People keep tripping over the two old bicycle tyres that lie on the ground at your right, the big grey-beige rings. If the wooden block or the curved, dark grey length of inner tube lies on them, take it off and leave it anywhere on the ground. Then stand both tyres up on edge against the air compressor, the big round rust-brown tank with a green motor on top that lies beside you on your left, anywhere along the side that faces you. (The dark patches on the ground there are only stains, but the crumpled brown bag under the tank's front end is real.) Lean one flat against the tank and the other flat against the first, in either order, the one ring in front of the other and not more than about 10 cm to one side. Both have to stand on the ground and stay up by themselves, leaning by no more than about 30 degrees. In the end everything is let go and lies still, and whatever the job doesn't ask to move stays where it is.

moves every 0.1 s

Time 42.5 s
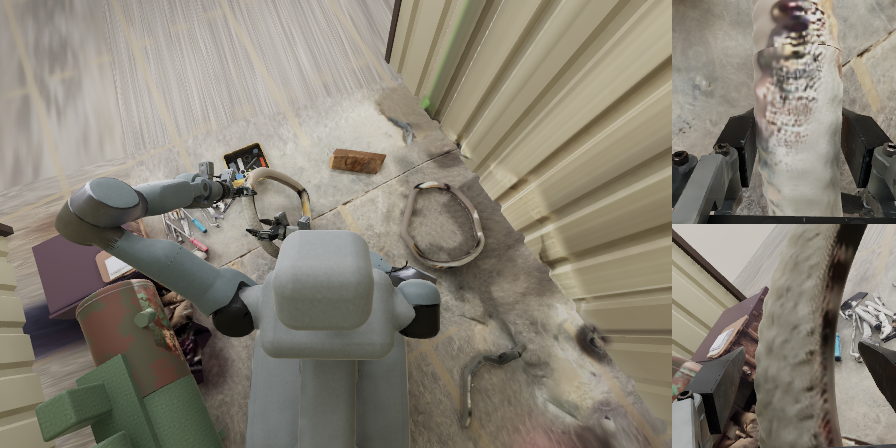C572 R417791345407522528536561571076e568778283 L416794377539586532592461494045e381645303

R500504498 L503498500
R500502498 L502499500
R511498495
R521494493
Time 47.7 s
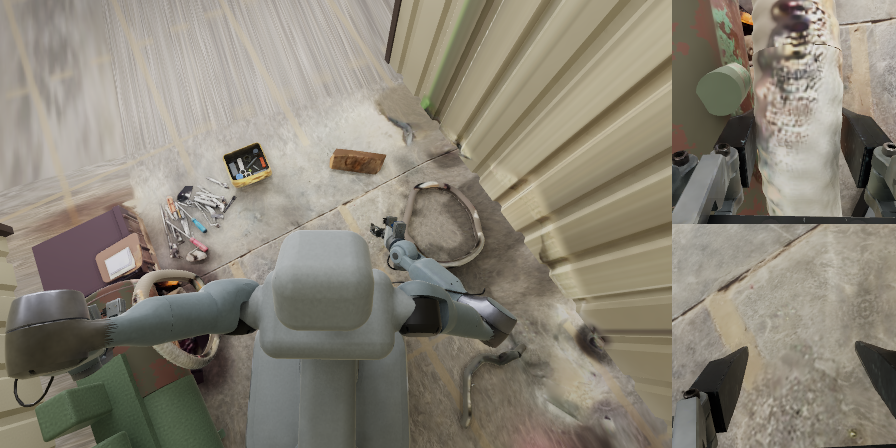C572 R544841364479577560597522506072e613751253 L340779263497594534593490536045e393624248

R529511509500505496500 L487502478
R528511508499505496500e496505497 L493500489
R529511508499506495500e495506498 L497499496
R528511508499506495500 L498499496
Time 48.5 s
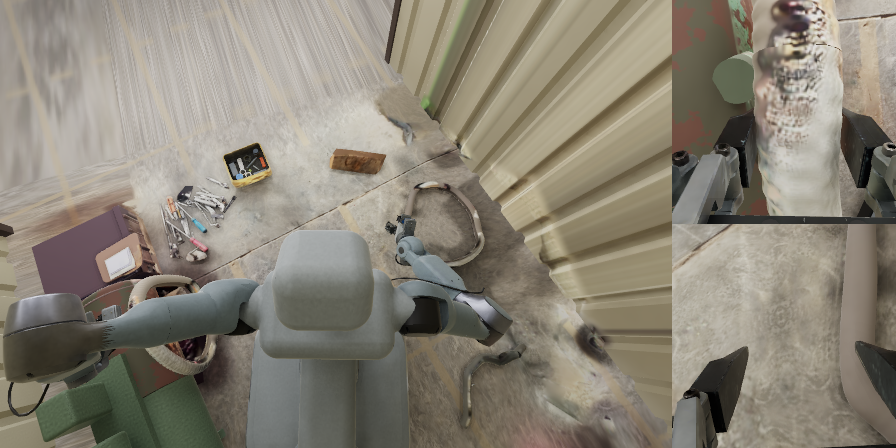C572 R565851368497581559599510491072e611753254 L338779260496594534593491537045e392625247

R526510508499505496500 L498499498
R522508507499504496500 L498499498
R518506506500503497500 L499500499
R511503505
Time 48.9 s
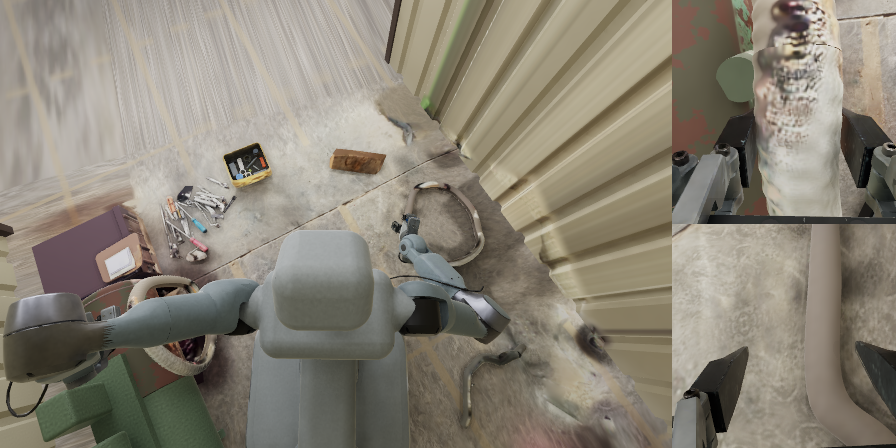C572 R573855370503582557599506486072e610754255 L337779259495594533593491537045e392625247

R509502504500502499500
R509501505500502498500
R509502505
R508502504500501499500
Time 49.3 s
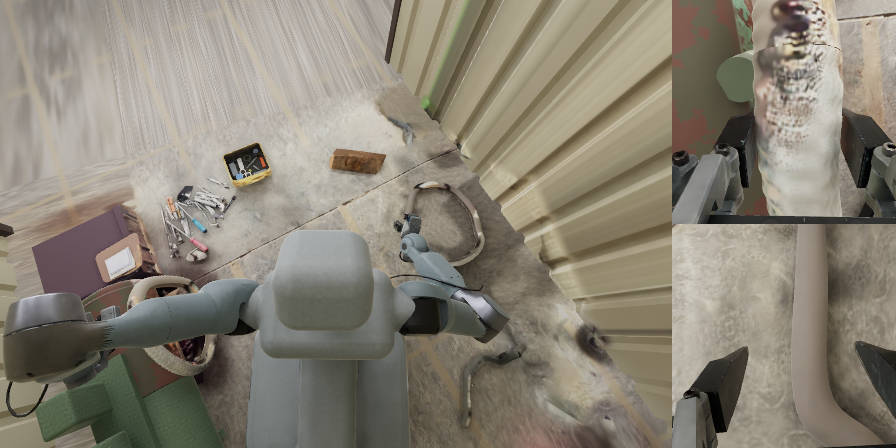C572 R576856371506582557599504484072e609755256 L337779259495594533593491537045e392625247

R508502504500501499500
R508502504500502499500e496505499
R508502504e495505499
R505501502
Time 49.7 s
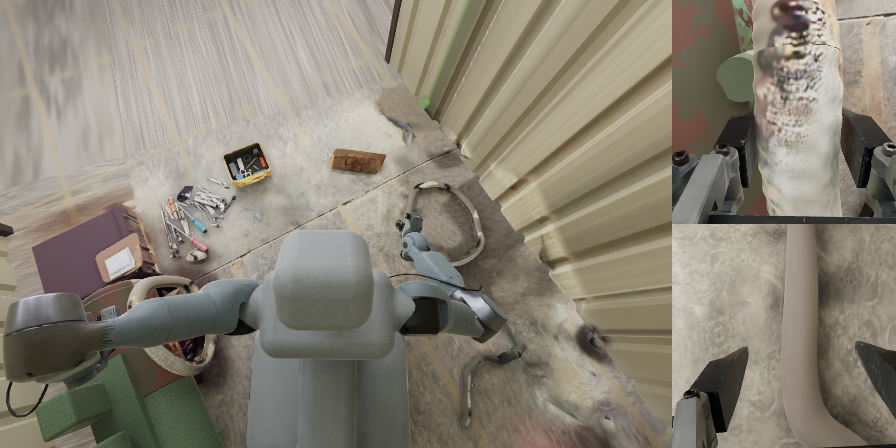C572 R579857372507582556598503483072e608756256 L337779259495594533593491537045e391625247

R503500501
hold
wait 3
R503508508500500499500 L497505495501500499490
R504516515 L493510491502499497490
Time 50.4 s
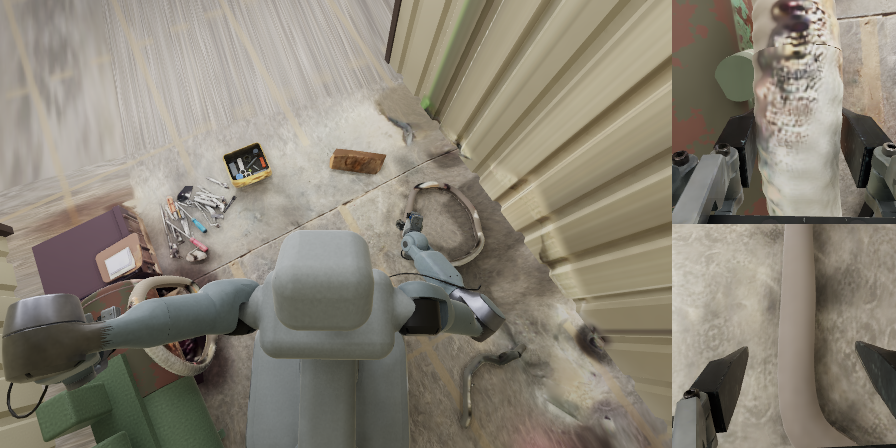C572 R579859374508582557598503483072e607758257 L337781258497594534592489537045e390627247

R505520518 L490512489502499497490
R506521517499501499500 L488510490502499498490
R506522515 L490507493
R505521515 L493506496
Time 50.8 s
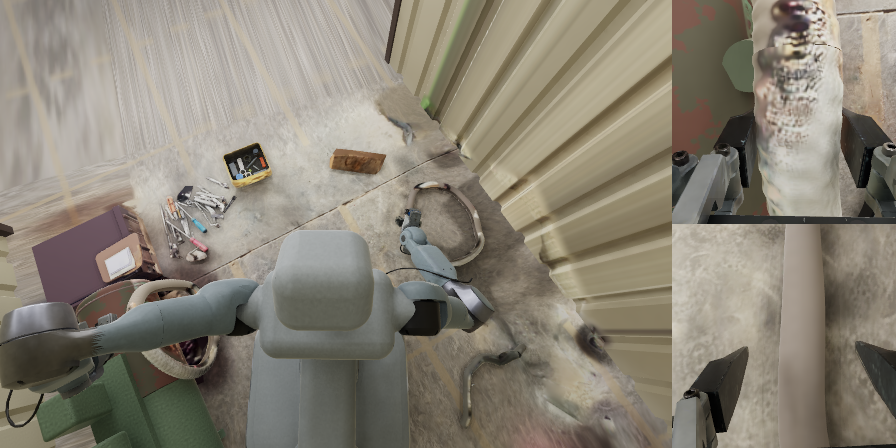C572 R581867380508583556598502482072e602762264 L335785255500593536592486537045e385632244

R506521514 L496502499
R506521515
R504513508500501500460 L499499501500499500524
R503505502500501499460 L499499501500499500524
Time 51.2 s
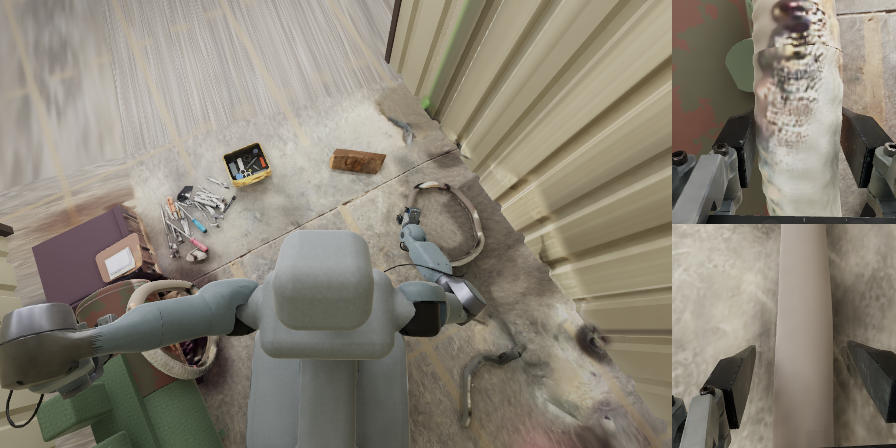C572 R582873384509583556598502482053e598765268 L334785255499593536591486538053e384632244

R501500501500500500460 L499499501500500500521
R500500501500500500460 L501501500500500500507
R501499501501500500467
R501499501501500500467
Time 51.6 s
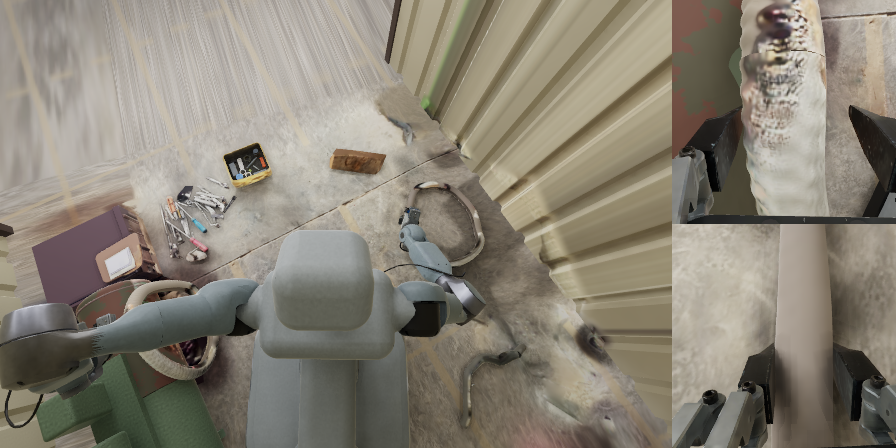C572 R582873384509583556598502482034e598765268 L333785255499593536592487538067e384632244

R501499501500500500467
hold
hold
hold
L501489496
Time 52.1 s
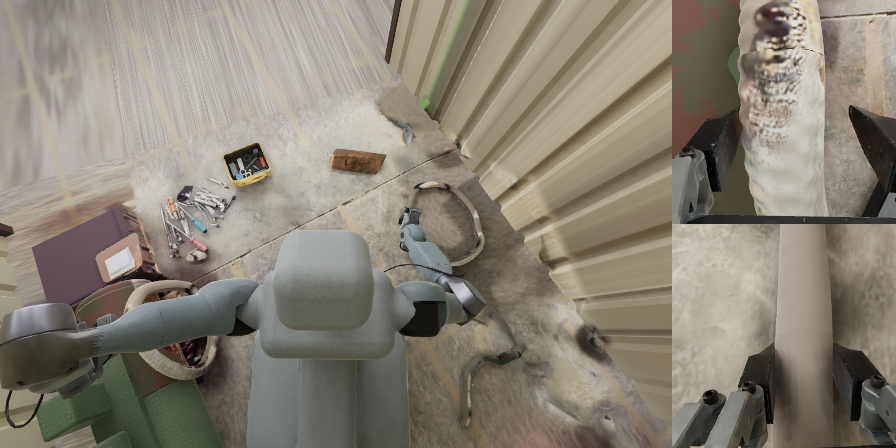C572 R582873384509583556598502482034e598765269 L334785255499593536591486538067e384632244

L501478492
L499472489
L499473489
L501476495
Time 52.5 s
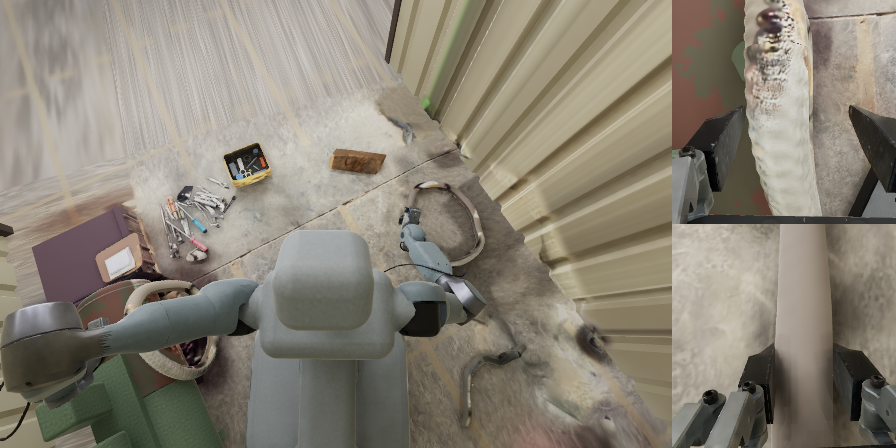C572 R582873384509583556598502482034e598765269 L335775252499593536591486538067e391627244

L503480500
L507486510
L508491513
L508493513
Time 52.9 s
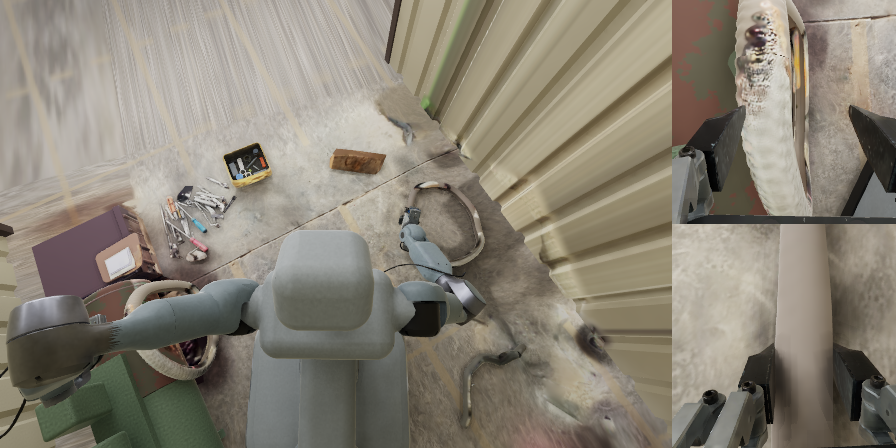C572 R582873384509583556598502482034e598765269 L337769254499593536591486538067e396623246

L504496507
L503497506500500500507
L503497507500500500507
L503496508500501500505
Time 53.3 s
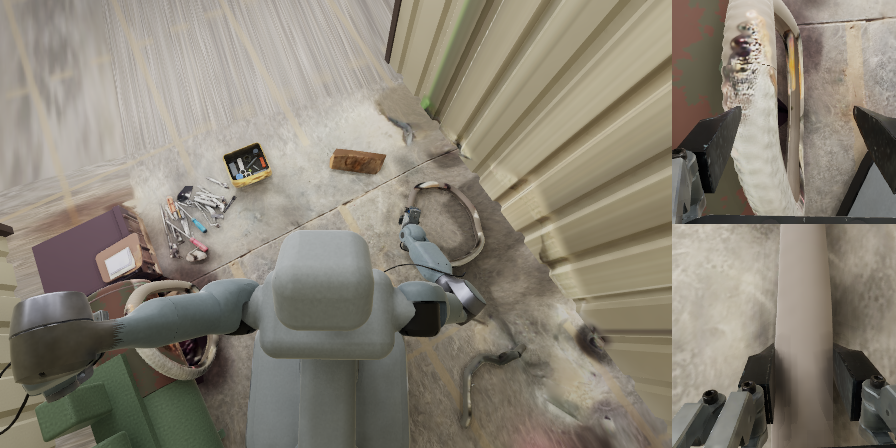C572 R582873384509583556598502482034e598765269 L339769256499593536591486538072e398622247

L503496507
L503496507
L504496507
L502497505
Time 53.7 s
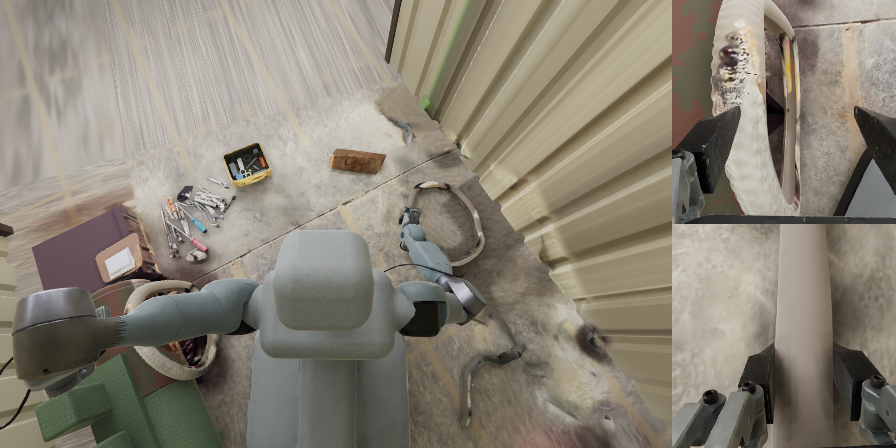C572 R582873384509583556598502482034e598765269 L340767259500593536592486537073e399620248

L500499502
hold
hold
hold
R490489498501498502490 L504500509
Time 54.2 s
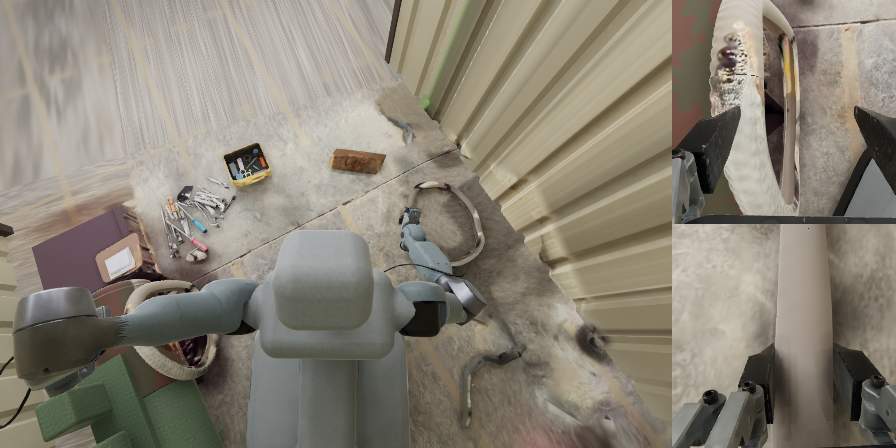C572 R582873384509583556598502482034e598765269 L341767259500593536592486537073e400620249

R481477495502495504490 L508500516501501499500
R476476495503494505490 L510501517
R471481495503494505490 L510501519500502498500
R470484494502495506490 L513501524500503498500
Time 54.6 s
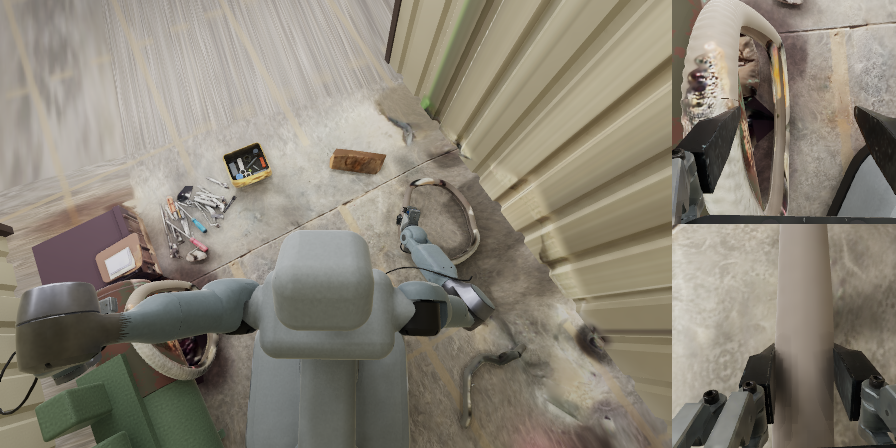C572 R576865383502581558599506488033e603761264 L344768265502593536592484536073e401619251

R469485493502495506490 L514502527501503498500
R469485493502494506490 L514502526501502497500
R469485492503494506490 L514502525500502497500
R470484492503494506490 L514502526500503498500
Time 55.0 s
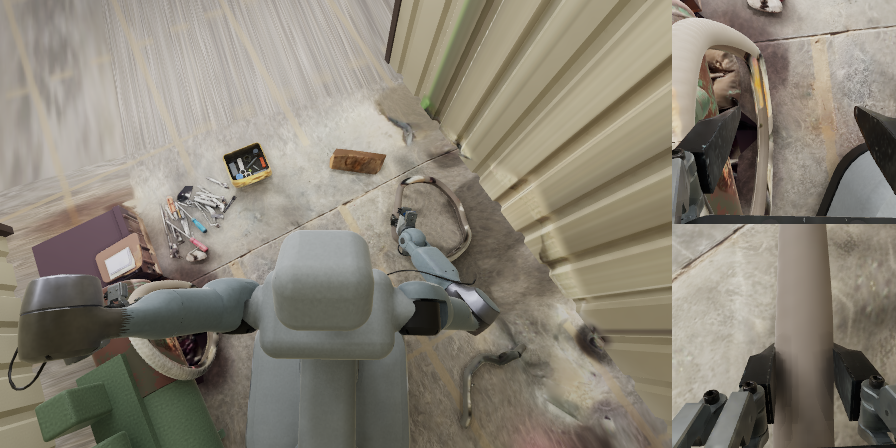C572 R566859381492579561599514495033e605759261 L350769276506593536592481533073e401618253

R470485492502494505490 L515502526501503498500
R470485493502494505490 L515502526501503497500
R470484493503494506490 L514501525500503497500
R471485492503494506490e501499490 L514502526500503498500
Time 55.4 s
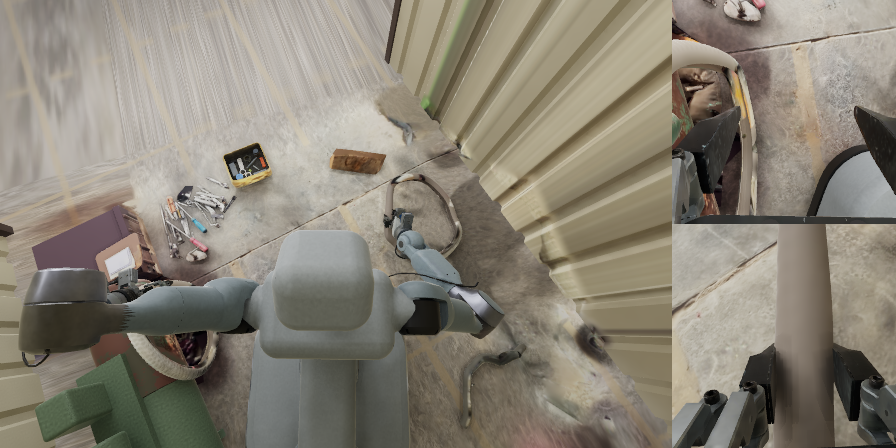C572 R555853378481576562598521504033e608757259 L356769286511592537593477530073e402618256

R471485491502494505490e500500491 L514502526501503498500e500500500
R471485492502495505490 L515502525501503498500e499500499
R470483493503494506490 L514501526501502498500
R472483493503494505490 L515502526501503497500
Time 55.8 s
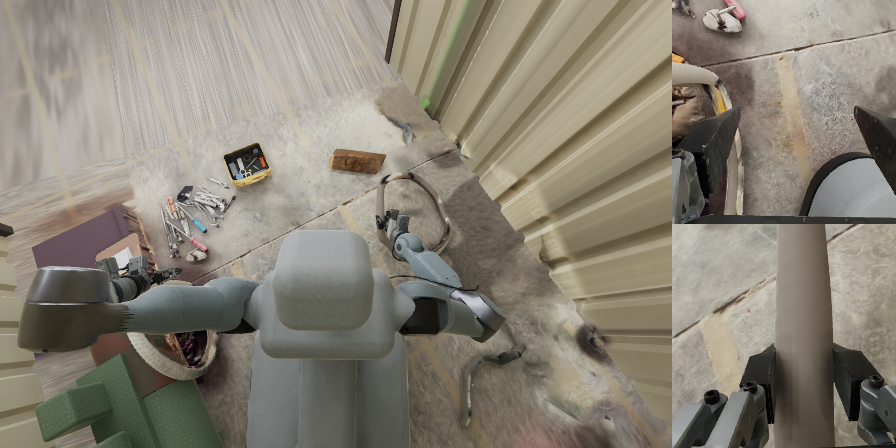C572 R545847375471572563595528512033e608756256 L362770296514592537593475527073e402618257

R472484493502495505490 L515502526500503497500
R471484493503495505490 L514502526500503497500
R471484493503494506490 L515502526501503498500
R472484492502494505490 L514503525501503498500
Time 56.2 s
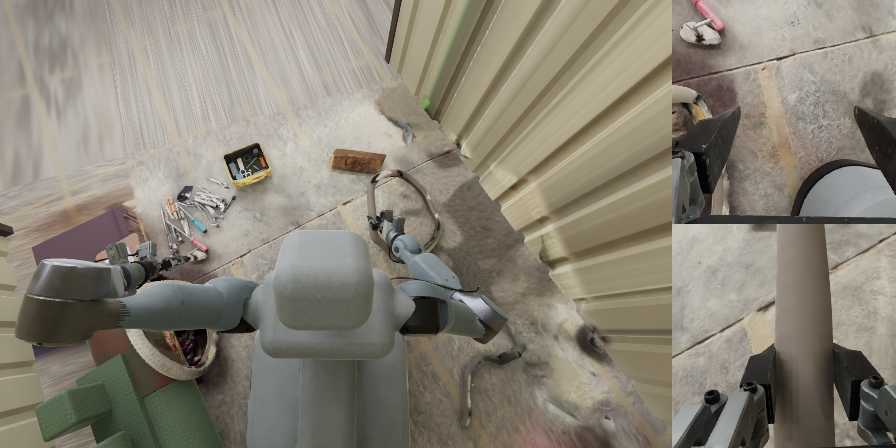C572 R534840372461568562592534521033e609755255 L369771307519591537593471523073e400619259

R472483493503494505490 L515503525500503497496
R471483492503494506490 L514502525500503497500
R472484492503495505490 L513501525501503498500e493504500
R472484492502495505490 L512502525501502498500e492505499
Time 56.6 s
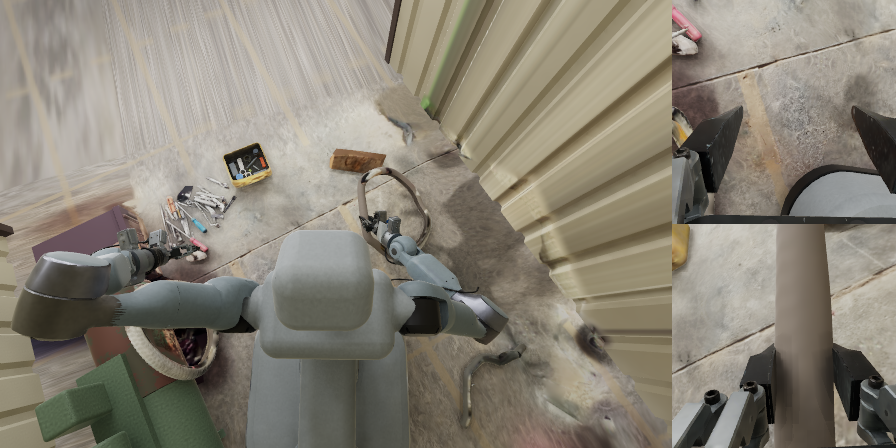C572 R524834369452563561588539529033e609755255 L375772317524590536592467520070e397620261

R470483493503494506490 L513501527501502498500
R471483493503494506490 L513501527501503498500
R471482494503494506490 L512501527501503498500
R470481494503494506490e494506498 L512502526501503498500
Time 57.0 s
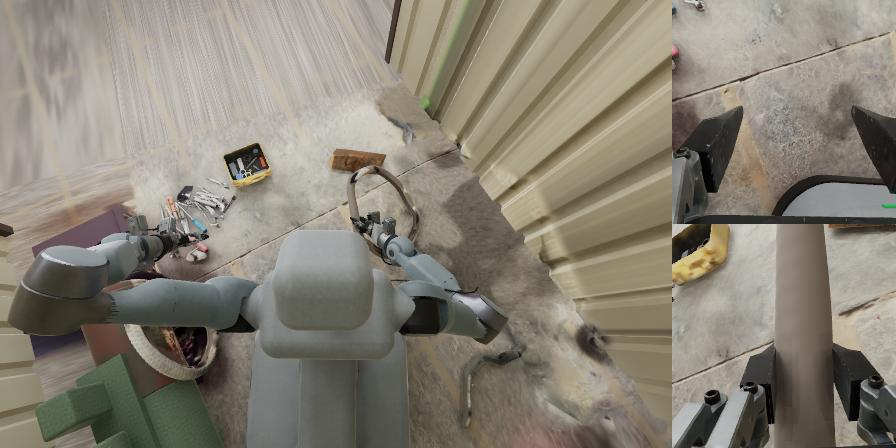C572 R514829366443557559582544537032e609755255 L381773327529589536592464517070e394622264

R470480495503495506490e493507497 L511501526501503498500
R471481494503495506490 L512501526500503498500
R472482493503495505490 L511501526500503499500
R471482493503495505490 L512502526501503498500e487509504
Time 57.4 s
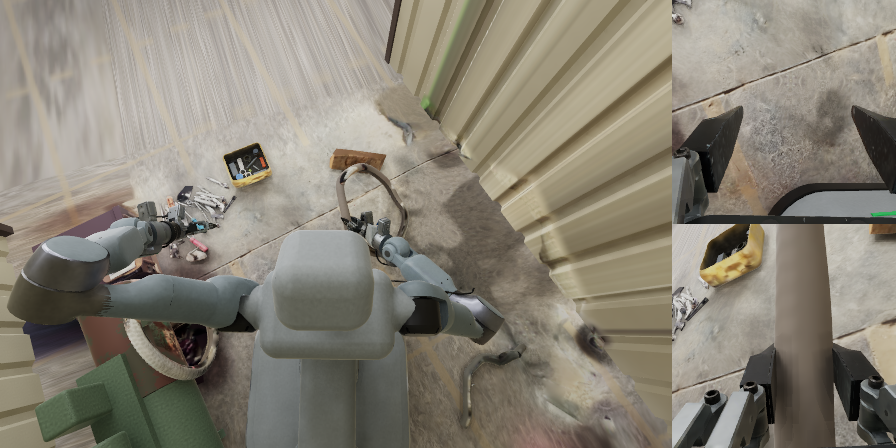C572 R504823364435552556576547544032e607757255 L387774337533588535591461513070e390625267

R470480494503494506490 L512502526501502498500e486511504
R470480495503494506490 L512501527501502498500
R471481495503494506490 L512500527501503498500
R470480494503494506490 L511501527501503498500
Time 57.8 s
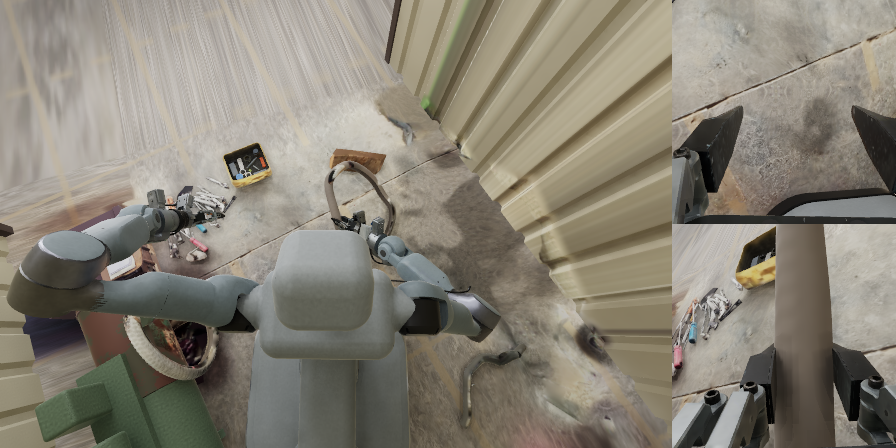C572 R494817361427545552569551552032e605759257 L394775347537586535590458510070e385629271

R470481493503495506490 L511501527501502498500
R470481494503495506490 L511501527501502498500
R470482493503495506490 L512502526501503498500
R471482494504495505490 L512502527501503498500
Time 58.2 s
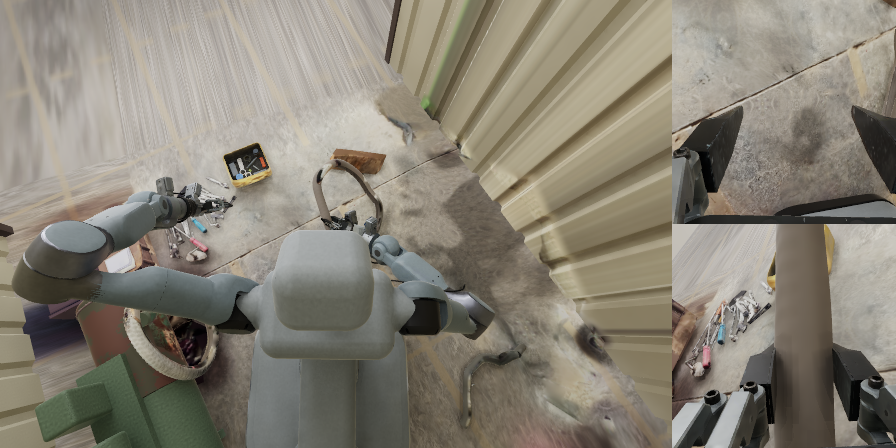C572 R483811359421538548562553558032e603762258 L399776357541585534589455507070e381633276

R470484493503495505490 L512502527501502498495
R470484493503495506490 L511501527501502498495
R470486493502496505490e485512501 L511501526501503498500
R471489493502496504490e483513501 L511501527501503498500
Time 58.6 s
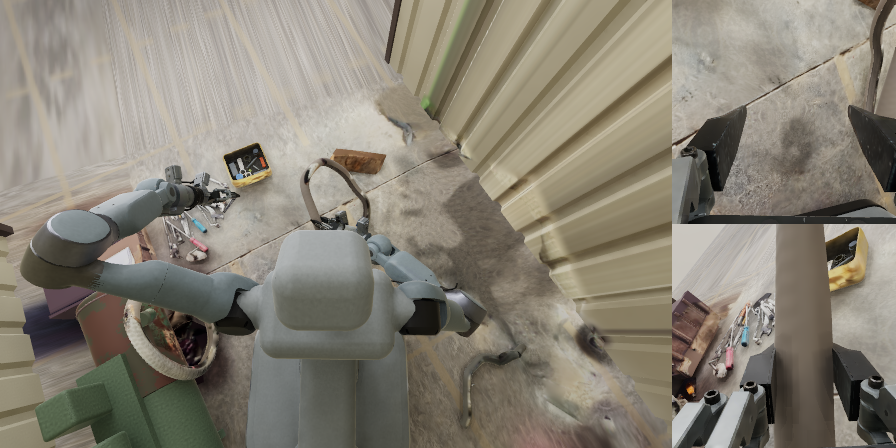C572 R473806356416532544555555563032e598765260 L405777367545583533587452503066e379637282

R470489493502496505490 L506501517
R470491493502496504490 L500500507
R469491493502496504490 L498500502e506495506
R469490493502496504490 Le508494507
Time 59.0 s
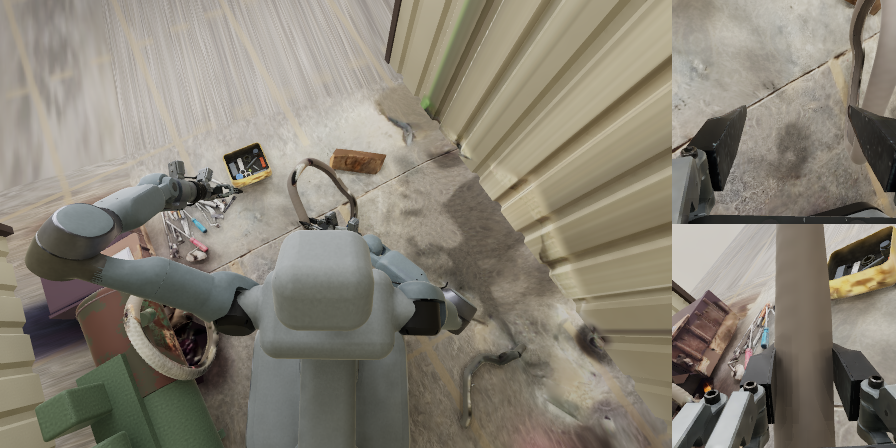C572 R462804354413528540549556567032e592770262 L407777370546582533587451502066e379638286

R469492492502497504490 L498500500
R469493492502497504490 L498500500
R468494491502497504490
R468495492502498504490
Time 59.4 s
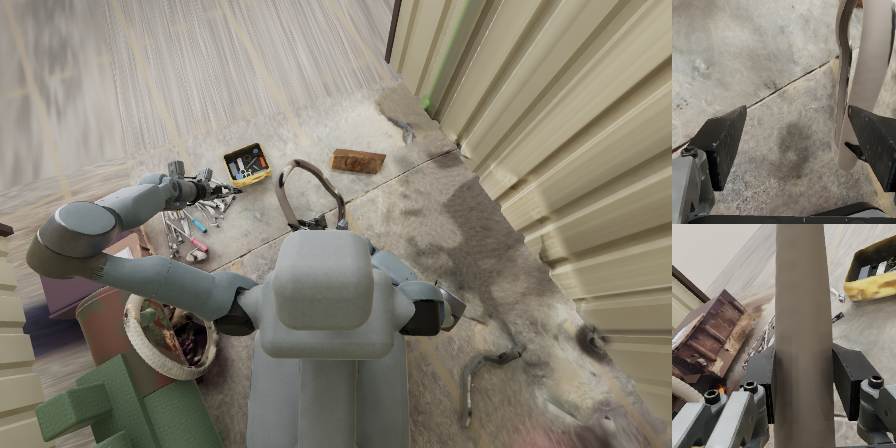C572 R452804351411524538545556570032e587773264 L407777370546583533587451502066e380637286

R468495492501498504490 Le507495507
R468495492501497503490 Le508495507
R468495493502497503490
R468495492502497503490
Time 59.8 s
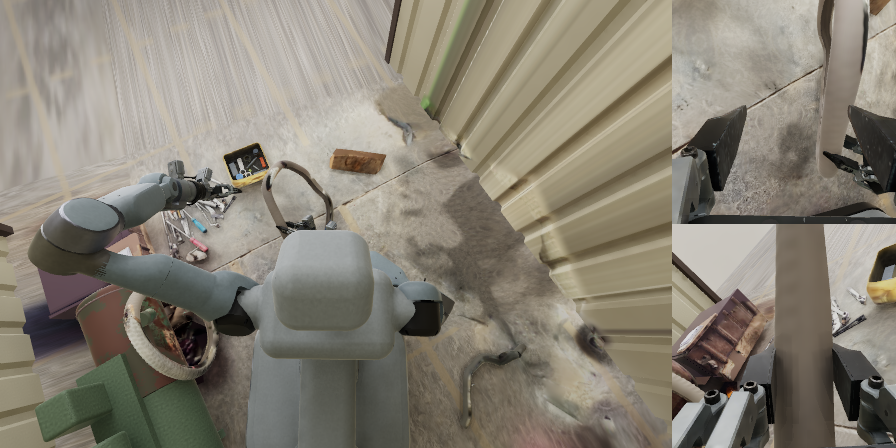C572 R439803348409521535540556572032e578777267 L406776370546583533587451502066e381636288

R470496491501497503490
R474495493501498503490
R479494495502499503490
R487494497 Le506496505
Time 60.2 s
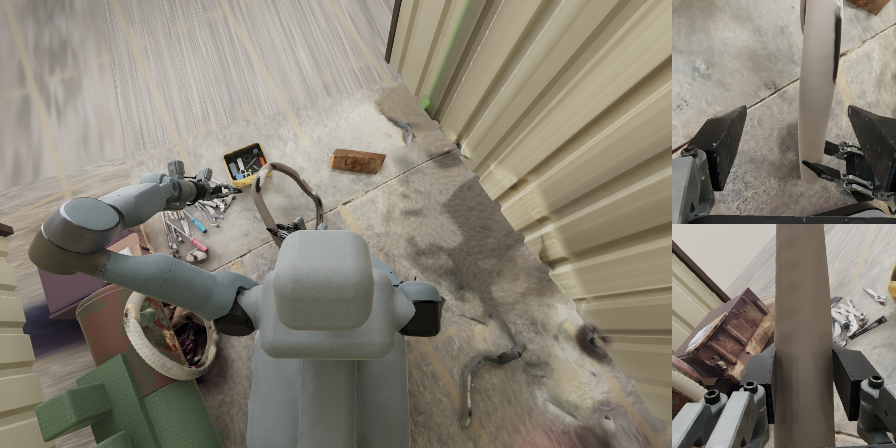C572 R431803347407519533538556574032e573779268 L406777370546583533587451502066e381636288

R488495497 Le506496506
R488495497501499502490
R486493496501498503490
R488494497
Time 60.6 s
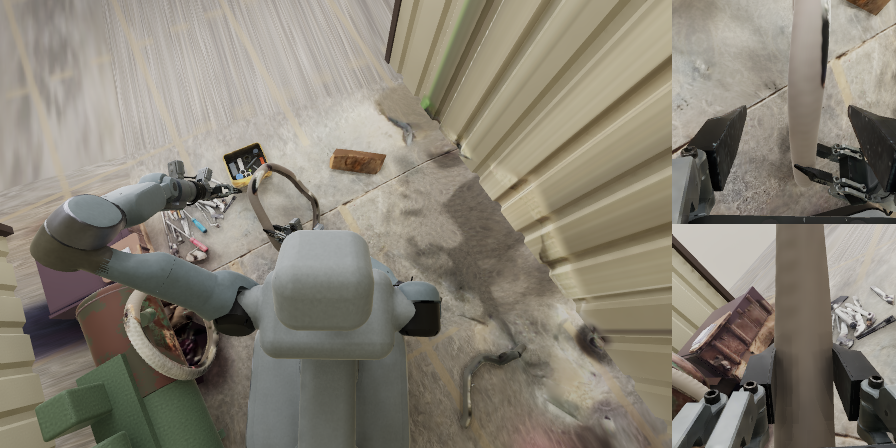C572 R428804345407517532536556574032e570779269 L406777370546583533587451502066e383635289

R489494498
R489494497e497500509
R489494497e498499511
R492494498
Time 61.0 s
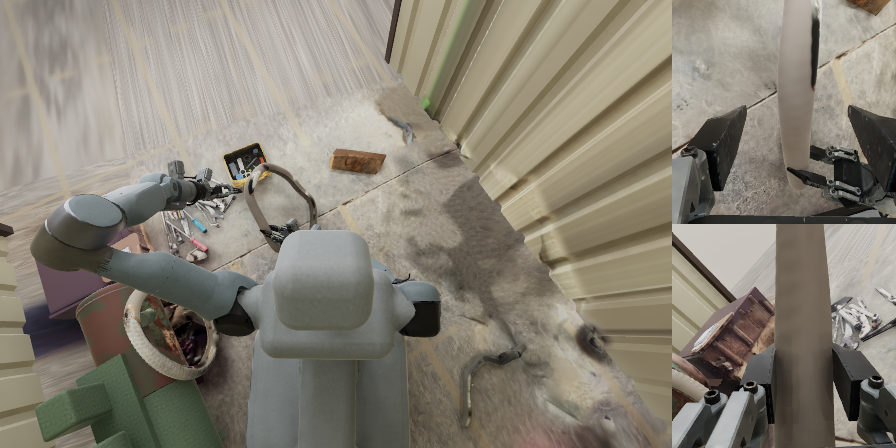C572 R425804345407517532535556575032e569779272 L406777370546583533587451502066e383635289

R495495499
R496494499
R496494499
R496493499
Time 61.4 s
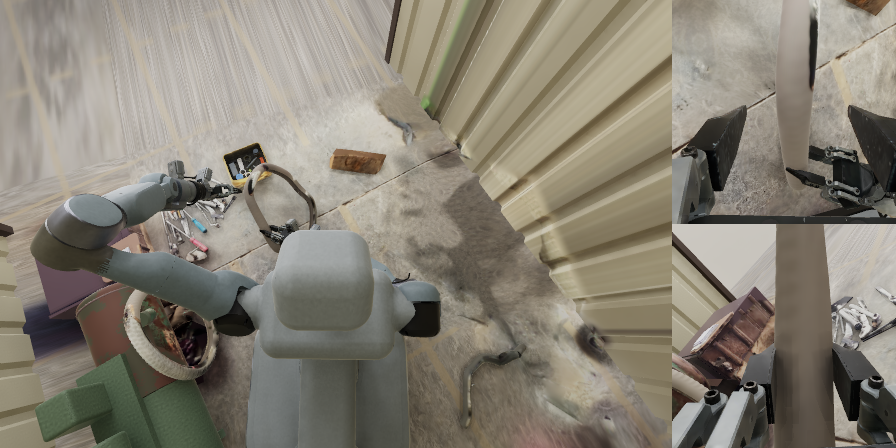C572 R424803345407517532535556575032e569779272 L406777370546583533587451502066e383635289

R497495499
R498496500
R499497500
R499498500
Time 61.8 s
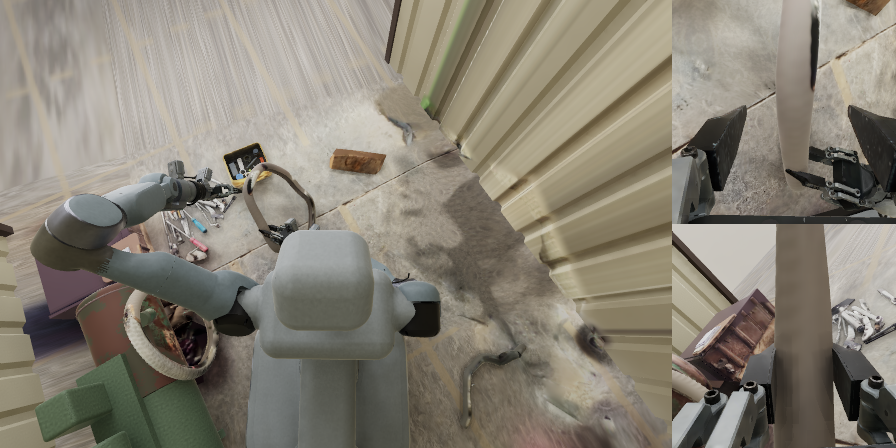C572 R424803345406516532535556575032e569779272 L406777370546583533587451502066e383635289

hold
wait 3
L506509505499499503500
L513517511499499505500
L521521511499501505500
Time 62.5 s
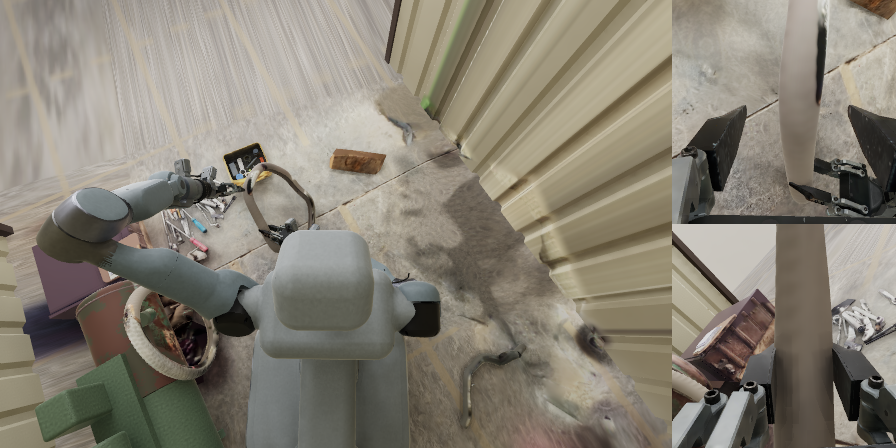C572 R424802345406516531535556575032e569779272 L407780373541585534589455504066e384636293

L519522509498501504500
L513513504e495509509
L509512504e491512504
L508513506
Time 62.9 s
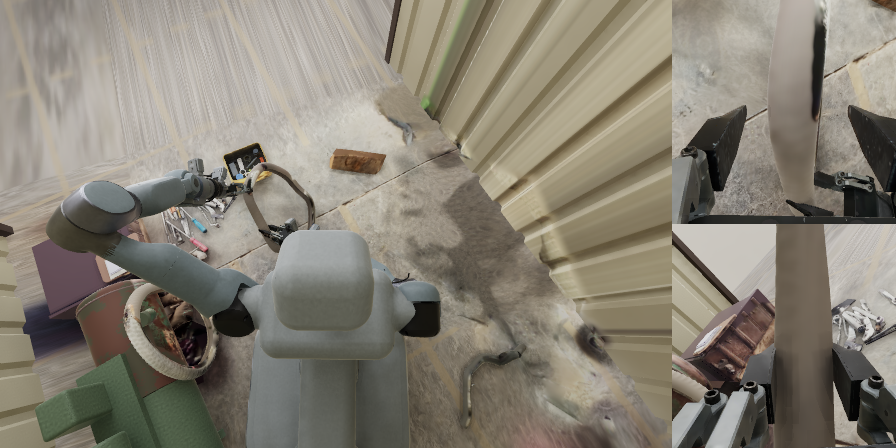C572 R424802345406516531535556575032e569779272 L413787375538587532591458504066e383640299

L508513506500500501500
L505508504
L504506503e492509500
L503507503e489511498
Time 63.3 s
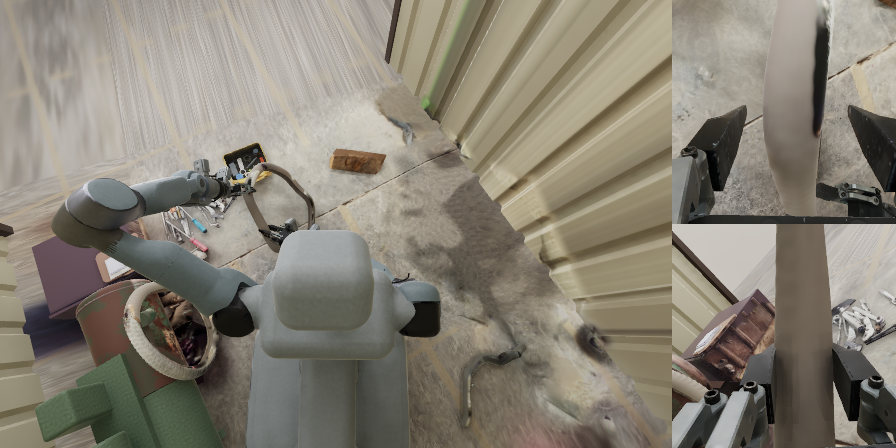C572 R424802345406516531535556575032e569779272 L414790377537587532591459504066e382642301

L504507503
L504506503
L503506504
L503506503
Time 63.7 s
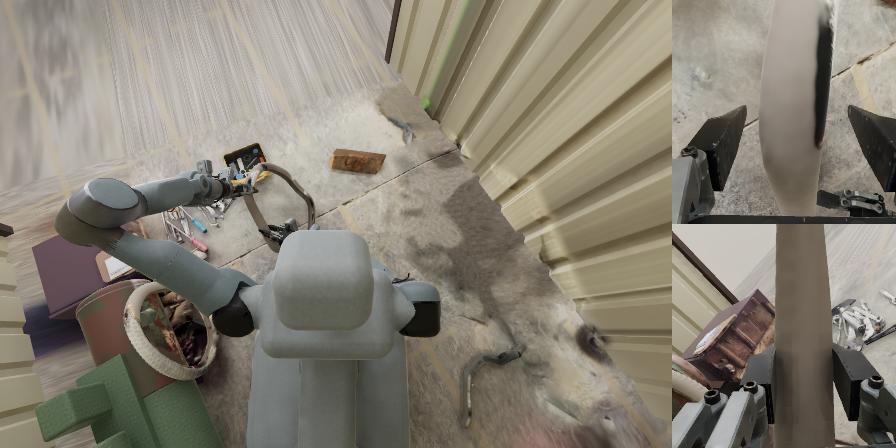C572 R424802345406516531535556575032e569779272 L416794378538587532591459504066e381646303

L503505503e492509499
L502503502500500500460e492508496
L502500501500500499460
L501499501501500500460
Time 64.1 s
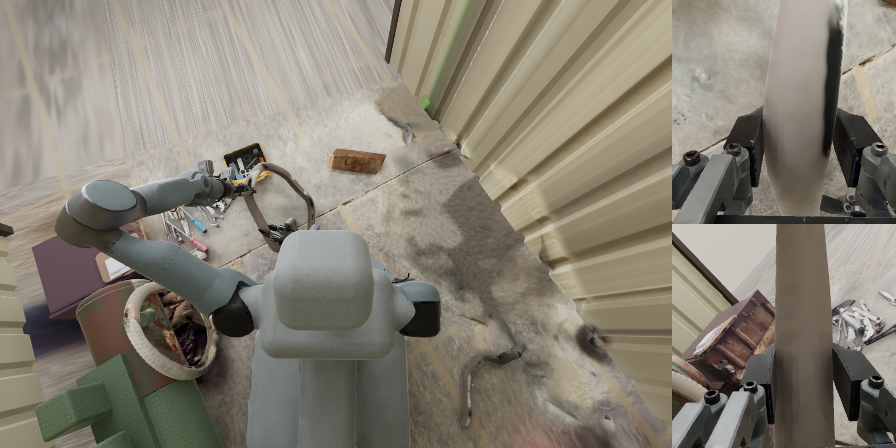C572 R424802345406516532535556575033e569779272 L416795378537587532591459504037e379648303

L502499500500500499463
L502499500500500499463
L502499500500500499463
L502499500
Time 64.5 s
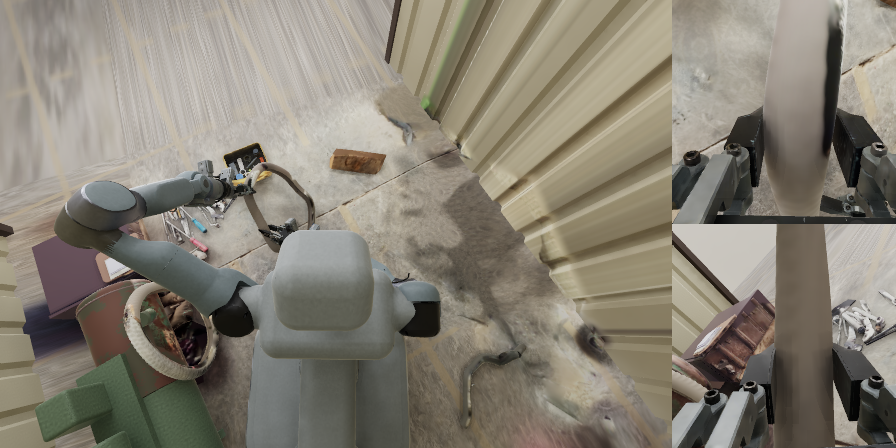C572 R424802345406516532535556575033e569779272 L416795378538587532591459505037e378648302

L502499500
L502499500
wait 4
R500501499500499500536
R500501499500499500536
R501501499500500500532
R502504500500500499514 L497500502
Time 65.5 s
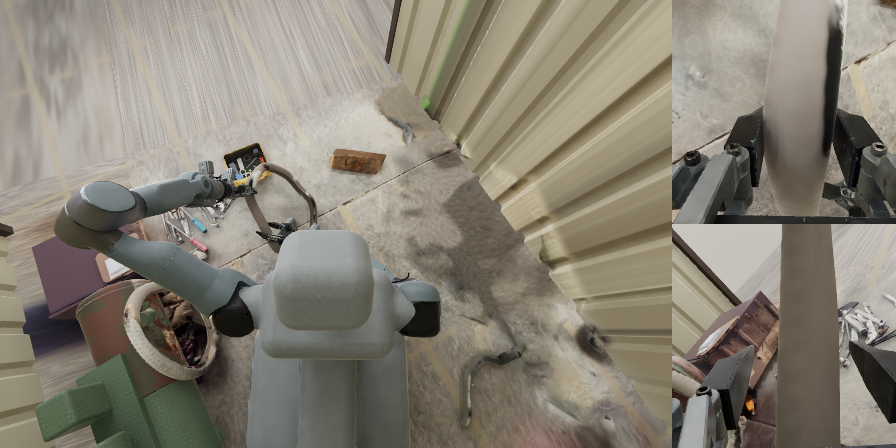C572 R423801345406515531534556576066e569779273 L417795377539587532591458504037e378648302

R502504500 L497500502
R502504500 L497500502
R502504500 L498500502
R501502500 L498500501
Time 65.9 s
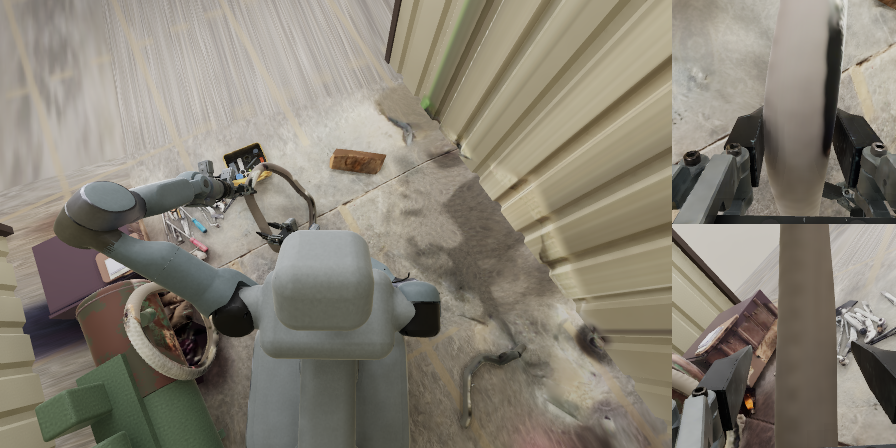C572 R424802345406515531534556576067e570779272 L416795378538587532591458504037e378648302

R510499496
R520497493
R522496492 L492491491500499502490
R518494494 L485482481500498503490
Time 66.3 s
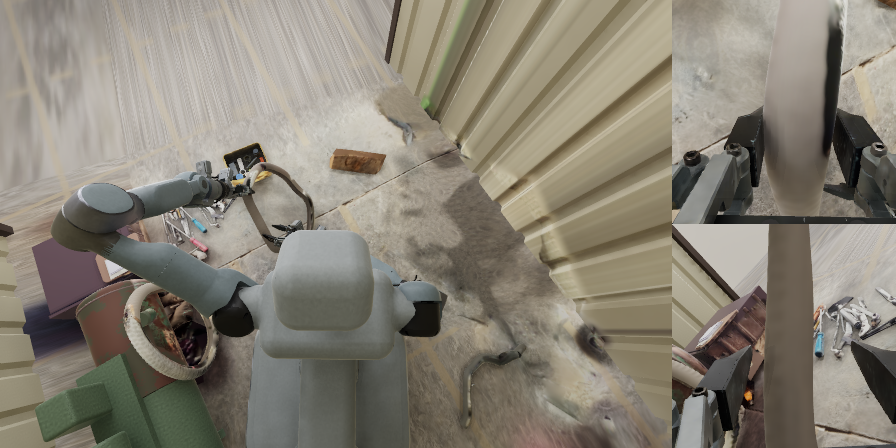C572 R431802342406516531534555576067e576777270 L414792376536587533592460505037e378646299

R516493495 L483478476499497502490e495484463
R520494497 L484484475499496501490e494489464
R524494498 L483489475500496502490
R526496502 L483494474499497502490
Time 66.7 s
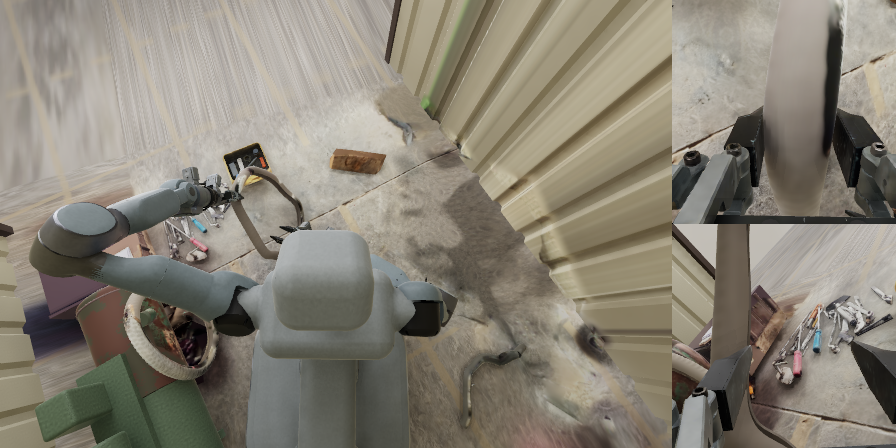C572 R439800341406516530534555576067e583775267 L405786367532589534592463510037e377640287

R525496504 L484496474499497502490
R525497508 L483497475499496502490
R525497510 L484497475499496502490e502492478
R526498511 L484497475499497502490e502493478
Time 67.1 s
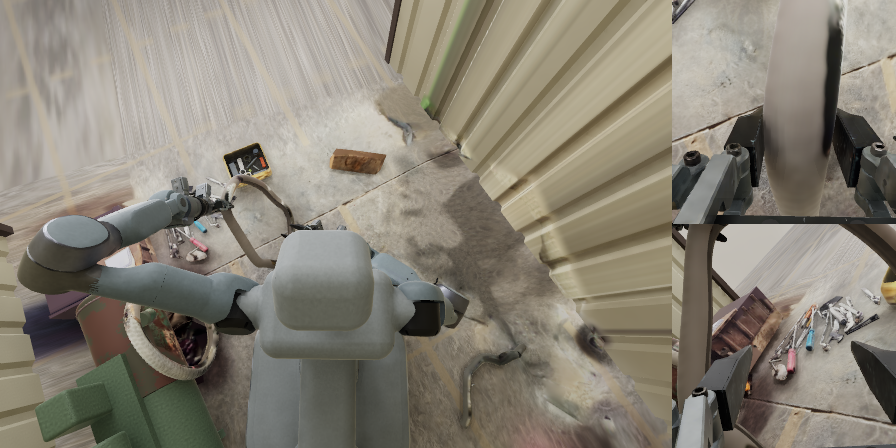C572 R449800343406516530534556576067e590771266 L397785358527590535593466515037e378636279

R526498511 L484497475499497502490
R515498507 L483497475499496502490
R505497504 L483497475499496502490
R499496501 L484497475499496502490
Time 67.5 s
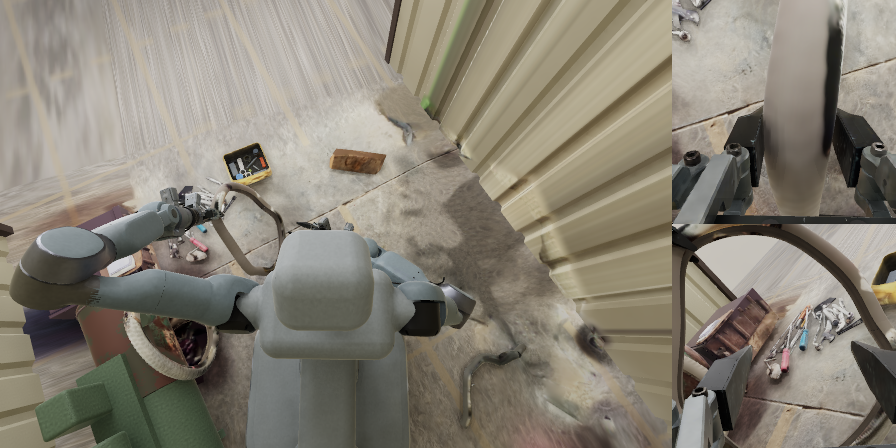C572 R455800345406516531534556576067e593769266 L390784350523591535593469519037e381633273

R499497501 L485497475499497502490
R499498501 L485498474499497502490e507493483
R499498501 L485498473499496502490e507494482
R499498501 L487498474499496502490
